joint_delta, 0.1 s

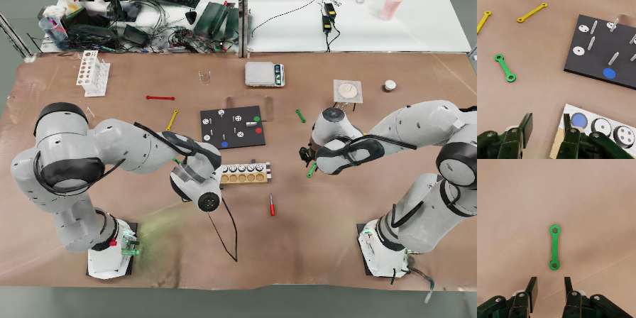R joints 60 -5 -20 -159 0 152 70, 277 -272 84, -3 0 -100, -47 -88 2, 35. L joints -63 8 -9 -149 70 135 -155, 254 176 84, 64 14 -76, 34 -93 12, 40. Camera -300 28 1286, 45 0 -89, 0 -100 0

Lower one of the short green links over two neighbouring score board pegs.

R488563483494543578455499 L559454541467410593582501
